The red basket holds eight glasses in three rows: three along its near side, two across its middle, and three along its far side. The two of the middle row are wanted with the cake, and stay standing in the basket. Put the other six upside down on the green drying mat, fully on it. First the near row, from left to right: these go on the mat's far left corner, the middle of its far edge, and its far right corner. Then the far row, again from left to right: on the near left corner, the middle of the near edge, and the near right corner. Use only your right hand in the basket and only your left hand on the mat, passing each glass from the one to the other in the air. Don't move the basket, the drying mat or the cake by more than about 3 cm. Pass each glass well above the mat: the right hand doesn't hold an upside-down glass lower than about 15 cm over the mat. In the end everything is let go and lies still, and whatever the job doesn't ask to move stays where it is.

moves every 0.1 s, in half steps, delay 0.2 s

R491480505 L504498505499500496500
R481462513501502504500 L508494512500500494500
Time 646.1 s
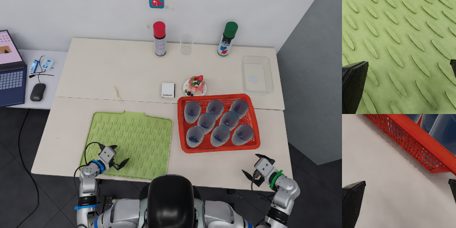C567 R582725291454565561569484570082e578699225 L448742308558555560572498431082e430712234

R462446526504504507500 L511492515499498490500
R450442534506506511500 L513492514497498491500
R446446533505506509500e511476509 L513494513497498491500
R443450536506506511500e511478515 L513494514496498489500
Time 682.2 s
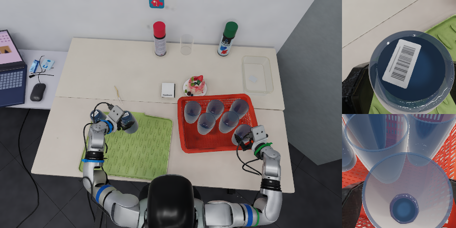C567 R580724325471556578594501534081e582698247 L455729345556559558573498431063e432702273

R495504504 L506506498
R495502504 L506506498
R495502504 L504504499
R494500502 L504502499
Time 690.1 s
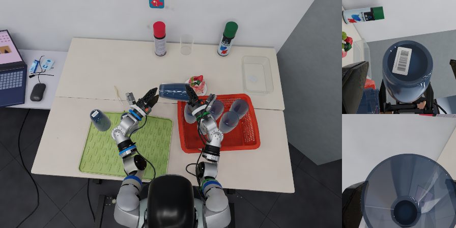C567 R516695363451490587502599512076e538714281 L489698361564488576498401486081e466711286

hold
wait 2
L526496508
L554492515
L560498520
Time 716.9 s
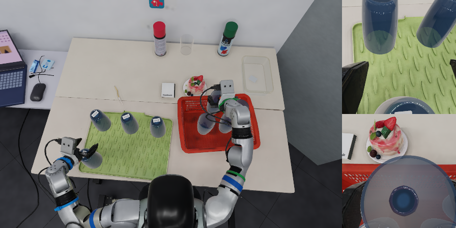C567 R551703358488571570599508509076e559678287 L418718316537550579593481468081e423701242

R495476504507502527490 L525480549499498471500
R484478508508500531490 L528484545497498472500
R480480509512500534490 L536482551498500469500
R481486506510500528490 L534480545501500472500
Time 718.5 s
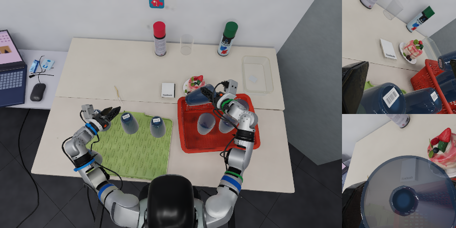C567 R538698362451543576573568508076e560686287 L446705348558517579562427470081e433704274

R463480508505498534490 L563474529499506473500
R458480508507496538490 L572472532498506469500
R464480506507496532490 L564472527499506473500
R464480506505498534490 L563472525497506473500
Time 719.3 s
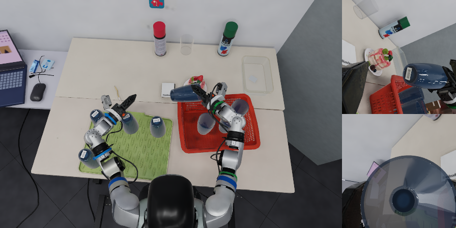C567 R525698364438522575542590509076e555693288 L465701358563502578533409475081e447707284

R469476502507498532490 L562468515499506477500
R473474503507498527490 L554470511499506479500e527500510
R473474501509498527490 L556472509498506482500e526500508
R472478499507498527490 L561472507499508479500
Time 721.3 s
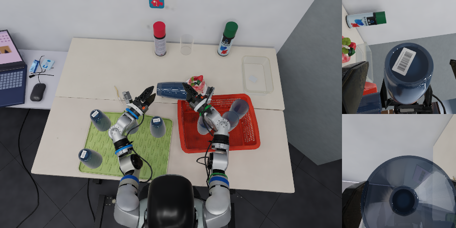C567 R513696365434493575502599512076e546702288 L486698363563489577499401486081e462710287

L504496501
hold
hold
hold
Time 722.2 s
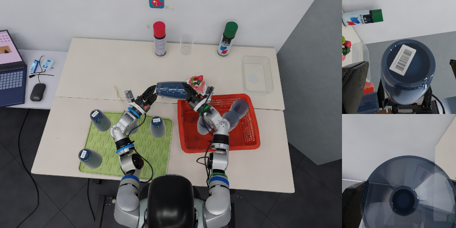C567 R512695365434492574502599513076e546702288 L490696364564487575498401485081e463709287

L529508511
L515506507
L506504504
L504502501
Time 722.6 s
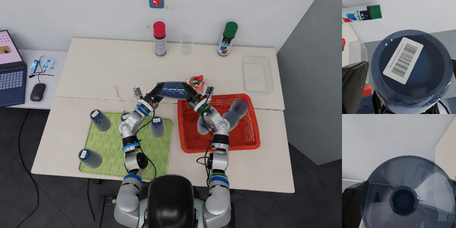C567 R512695365434492574502599513076e546702288 L497696366564488576498401485081e467708288

L504502499501500502467
L502502499501500502467
L500502500501500502479
L500502500499500503485
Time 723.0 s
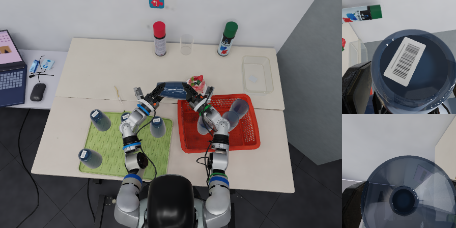C567 R513695365434492574502599513076e546702288 L497696366564488576498401485067e467707289

L500502500499500503485
L500502500499500503485
R500500500500500500514
R500500500500500500507
R500500500500500500505
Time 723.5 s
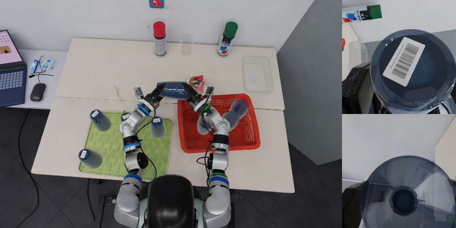C567 R513695365434492574502599513076e546702288 L497696366564488575499401485064e467707289

hold
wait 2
R525502500496502495500 L477498493506500504490
R548506498494504489500 L455496486512500511490
R560512496490508478500 L437494471519502519490
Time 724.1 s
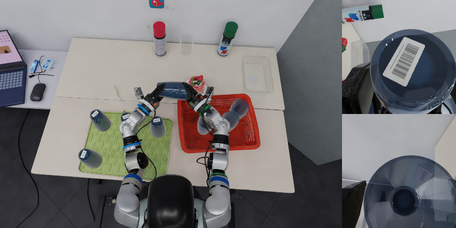C567 R513695365434492575502599513081e547702287 L497696366565489575500401486064e466708288

R559520495486512471500 L433488459527504523490
R539518495490510476500 L458482464523506518490
R539516495489510474500 L459484461524506519490
R545520495485512469500 L452484457526506521490
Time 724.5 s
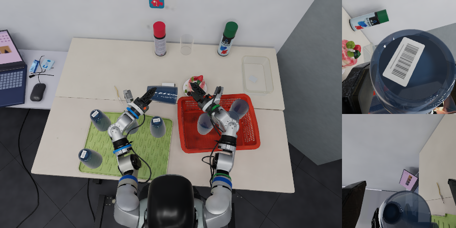C567 R523697364438504578516598507081e551701286 L486697362566491575513404477064e459709287

R539516495487510475500 L455486467523504518490
R539518495487512475500 L461488460522506520490
R545522495485514469500e500500500 L455492454523506524490
R539518495489512474500e498500501 L456494464519502519490
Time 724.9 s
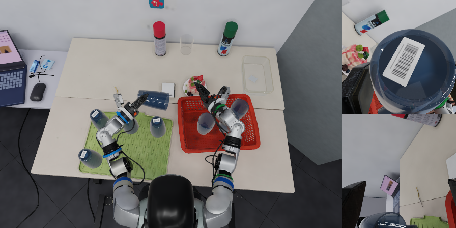C567 R530699364445519581531595500081e554701286 L478696356569491572525410464064e452710284

R543522496487514473500 L463494460520504521490
R546526493485514467500 L454494452521504525490
R536522494487510473500 L457496462518502521490
R542518494488512470500 L462494456518504523490
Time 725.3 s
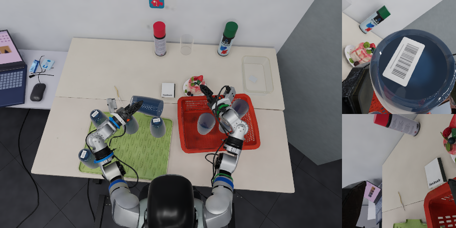C567 R537701363455531584545589491081e554701286 L471696349572494569537419454064e445711279

R544522492484514465500 L459498446518504528490
R538520493488512472500 L461498459514500523490
R539518491488512470500 L468498456514504523490
R549522488484516465500 L463504447516504528490e455488441
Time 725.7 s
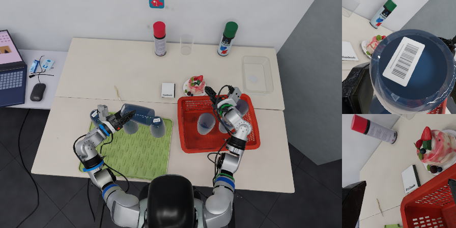C567 R544703362467544584558579481081e556700286 L464697340574502567549431447064e436710272

R560524484481520458500 L454516433516502541490e449484424
R559522482481520456500 L466514431515504539490
R562518479481520456500 L474512431515506539490
R562518477481520456500 L468516437514504542490
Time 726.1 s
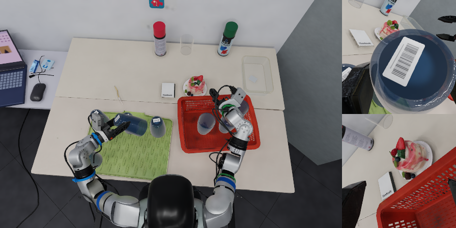C567 R552706360484555582570565470081e557699285 L458702330575514565560445443064e429708262

R563518474481520456500 L472522438513504544490
R563516474481522456500 L474524441513504544490
R562520472481522456500 L476528441511504545490
R560524471480522458500 L477530444511504545490
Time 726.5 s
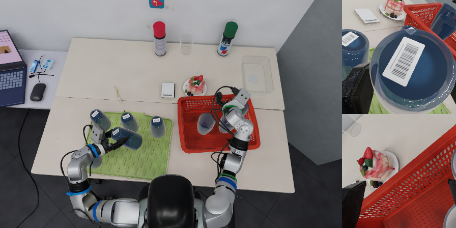C567 R561708357507564577579543457081e558698285 L455709318573531561568462437064e425706250

R544520479485516469500 L480514467511502532490
R538522481487514473500 L482510472510502528490
R534526482487514475500 L480514473505500526490
R534526482487514475500 L479522469503498527490
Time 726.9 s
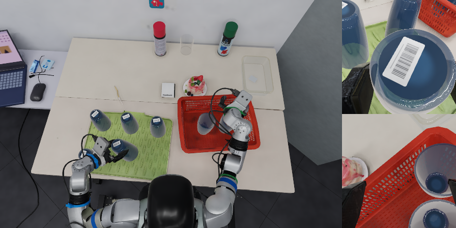C567 R569710353527566570581523447081e558699285 L454715309568545558571479433064e425705240

R531522485488514479500 L480514477505498521490
R523522488490510482500 L479512482504498518490
R521524488491510486500 L480508486503498516490
R518524490492508488500 L481508487503496514490
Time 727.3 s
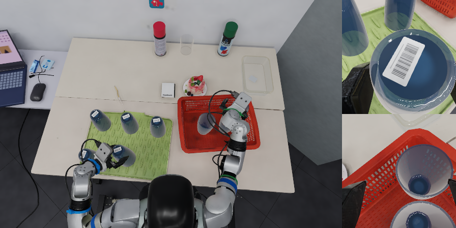C567 R573713351538566565580511441081e558700284 L454720303563553557571488431064e425704235

R516520490494508489500 L482506489503496514490
R516518490494508489500 L480508490502496512490
R516518490494508489500 L480508490502496512490
R516516492494508489500 L480506490502496512490
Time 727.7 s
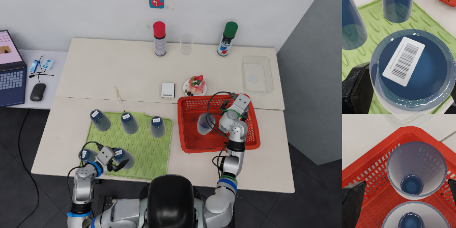C567 R574716350543565562579505439081e558701284 L453722301561557556571493430064e426704232

R513514494495506491500 L483502493501496508490
R511510494496506493500 L482498498502496506490
R510510492496504495500 L481498500501494504490
R510510492497504497500 L481498500501494504490
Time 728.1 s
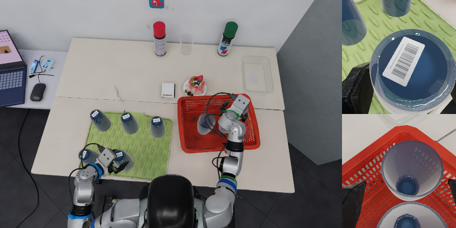C567 R575717350547564560578501438081e558702283 L453723299559559555570496429064e426704230

R509508495497504497500 L481498500501494504490
R509506495497504497500 L481498500501494504490
R509506495 L485498501
R503504497 L490498501
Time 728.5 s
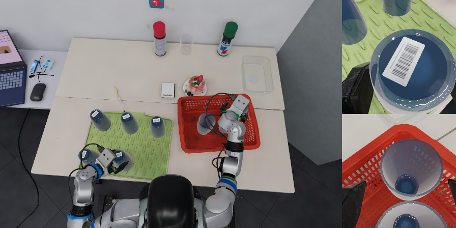C567 R575718350548564560578501437081e558702283 L452723299558559556571497430064e426703230

R503504497 L494500500
hold
hold
hold
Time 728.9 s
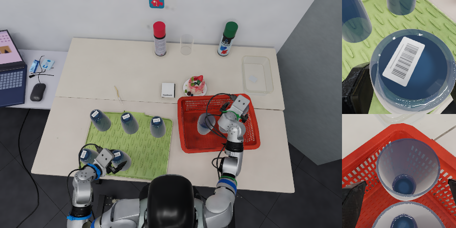C567 R576718349549564559577499436081e558702283 L451723300557559557572498431064e426703229

hold
R506504504 L502510499
R511510509 L502522499
R516518516 L502530499
R515518520 L502530499
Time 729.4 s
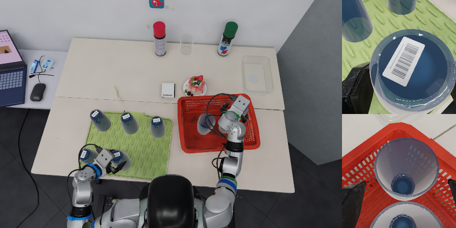C567 R577719349549565558577499436081e558702283 L451724299556559558572498431064e426703229

R518520521 L502524499
R517518520 L504518499
R515514518 L504514499
R511508513 L504510499
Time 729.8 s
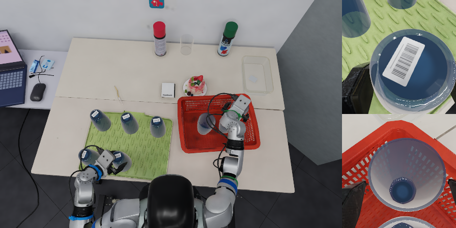C567 R579723352549565558577499436081e558701283 L451728299556559558572498431064e427705228

R510504511 L502508499
R511500513 L502508499
R509500514 L504510499
R510500509 L504508499
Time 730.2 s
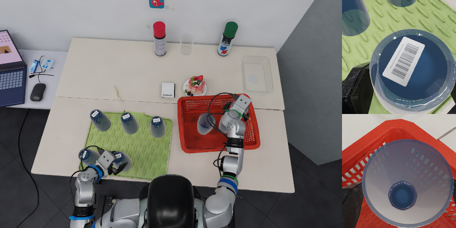C567 R581726354549566558577499436081e558700284 L450729299556559558572499431064e428705228

R508498510 L504506499
R508494512 L504504499
R507494508 L504504499
R506494504 L504504499
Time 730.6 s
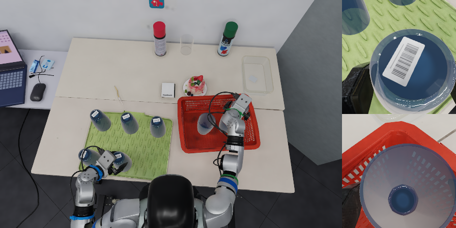C567 R582727355549566558577499436081e558698285 L450730299556559558572498431064e428706228

R503494503 L504502499
R501494504 L504502499
R501492504 L504502499
R501494504
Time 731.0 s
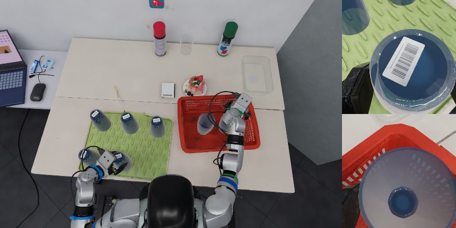C567 R583727356549566557577499436081e557697286 L451730300556559558572499431064e428706228

R499494504
R501496502
hold
hold
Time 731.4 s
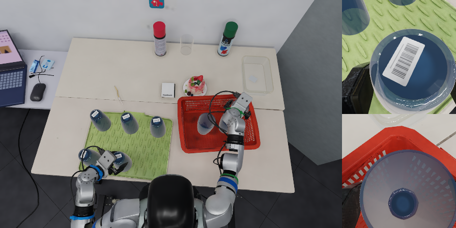C567 R583726356549565558577499436081e557697286 L451730300556559558572499431064e428706228

R500498500500500500479 L502502499499500498519
R500498500500500500479 L502502499499500498519
R500498500500500500485 L500500500500500500514
R498498501500500500485
